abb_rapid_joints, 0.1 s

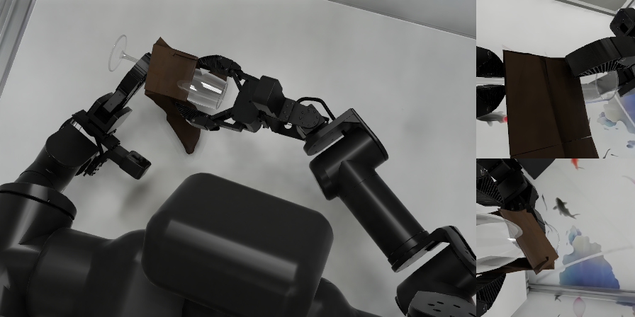R joints -22 -20 58 -81 -19 -5 32, 357 177 210, 12 97 -21, 99 -12 0, 82. L joints 7 32 -24 -63 -76 -6 77, 376 257 220, 78 -44 45, 48 -6 -88, 8. Camera 59 -5 1301, 17 5 -98, 27 -96 0
T_ROB_R: MoveAbsJ [-21.9,-19.9,58.2,-81.3,-19.5,-5.3,32.3], vmax, fine, tool0;
T_ROB_R: g_MoveTo 82.1;
T_ROB_L: MoveAbsJ [6.8,32.1,-23.7,-63.5,-75.7,-5.9,76.7], vmax, fine, tool0;
T_ROB_L: g_MoveTo 8.2;

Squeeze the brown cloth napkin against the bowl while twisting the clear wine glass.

T_ROB_R: g_MoveTo 76.2;
T_ROB_L: g_MoveTo 0.0;
